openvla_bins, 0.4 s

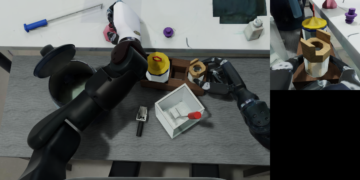R 175 -47 912, -89 -9 45, 25 -91 32, 42, tips -1 95 168, -4 157 182, -10 98 117, -31 99 119, -48 100 120. L -60 -173 919, -64 -2 76, 42 -85 33, 38, tips -8 109 158, -6 170 167, 8 110 110, 33 113 109, 41 115 111. Camera 849, -8 -31 -95

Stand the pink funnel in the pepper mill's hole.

128 128 128 128 128 128 0 128 128 128 128 128 128 128 128 128 128 128 128 128 128 128 128 128 128 128 127 128 0 128 131 127 128 119 127 128 128 128 128 128 128 128 128 128
